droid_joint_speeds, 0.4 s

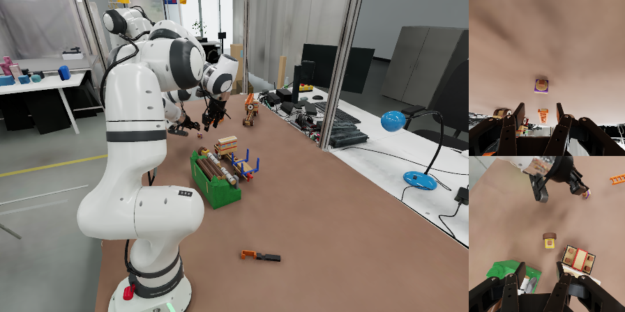R joints 72 23 -18 -97 31 122 -79, 321 82 225, -20 26 -94, 86 50 -5, 56. L joints -47 -4 -6 -165 69 129 21, 297 392 85, 54 48 -69, -71 70 -6, 56. Camera 53 -936 716, 30 79 -53, 93 -36 0

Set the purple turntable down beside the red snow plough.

[0.16, 0.35, -0.01, 0.33, -0.32, -0.07, 0.33, 0.36, 0.03, 0.04, 0.02, -0.03, 0.17, 0.04, 0.01, 0.37]
